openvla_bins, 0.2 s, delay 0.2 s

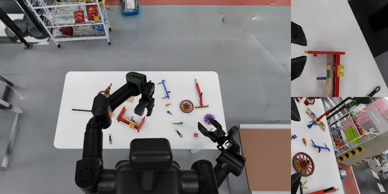R 353 135 1217, -52 -66 54, 81 -18 56, 94. L -3 110 1258, -8 59 80, -90 -39 20, 22. Camera 1346, -1 -37 -93

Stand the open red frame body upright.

128 128 128 128 128 128 255 129 128 130 128 128 130 59
